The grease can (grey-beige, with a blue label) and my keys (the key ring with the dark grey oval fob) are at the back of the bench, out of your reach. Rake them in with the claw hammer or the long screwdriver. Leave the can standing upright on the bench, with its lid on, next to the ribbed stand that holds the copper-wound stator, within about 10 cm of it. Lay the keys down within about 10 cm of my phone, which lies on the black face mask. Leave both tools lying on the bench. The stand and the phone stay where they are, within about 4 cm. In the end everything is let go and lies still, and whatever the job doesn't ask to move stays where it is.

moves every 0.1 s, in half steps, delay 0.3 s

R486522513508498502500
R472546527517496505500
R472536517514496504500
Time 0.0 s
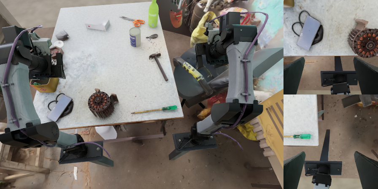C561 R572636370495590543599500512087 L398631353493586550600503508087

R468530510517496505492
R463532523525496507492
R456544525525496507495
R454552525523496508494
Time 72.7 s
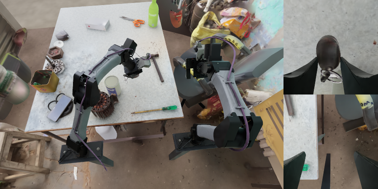C561 R568662378494576564599499510086 L482686395539590518517512402039

L496470501504500495490
L498484499
hold
hold
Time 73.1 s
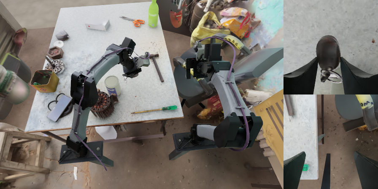C561 R568662378494576564599499510086 L481683395541589519518513403039

hold
hold
hold
hold
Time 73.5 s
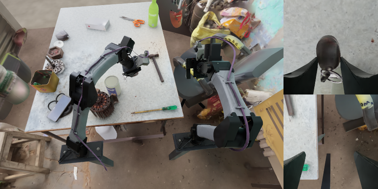C561 R568662378494576564599499510086 L481682394542589520518513403039

hold
L489474511502490501490
L476446520502480501490
L454424533504466499490
L434422544504456499490
L414454533499454504490
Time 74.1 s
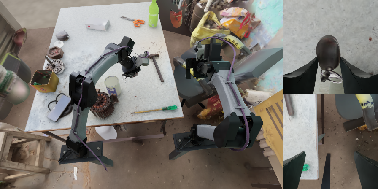C561 R568662378494576564599499510086 L480680393541590518519511402039

L411474530499456504490
L414492518496460505490
L413490507498462506490
L409488500496462505490
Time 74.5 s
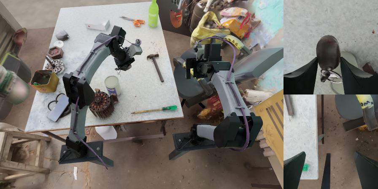C561 R568662378494576564599499510086 L470669398538589526538511408039

L411486500498462506490
L409494498499462504490
L407502493496462505490
L411506490496464505490
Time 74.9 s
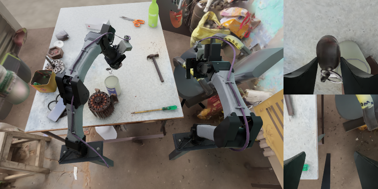C561 R568662378494576564599499510086 L456668399531590530554508417039

L412510488498462506490
L411514484498462506490
L412516480496464507490
L410518480496462507490
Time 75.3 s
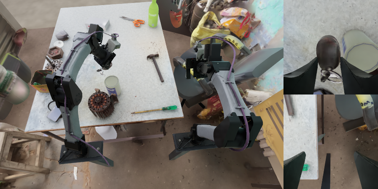C561 R568662378494576564599499510086 L442668398525591533569507428039

L411520478498462508490
L411522476496462507490
L415526470496464507490
L418534467498466506490
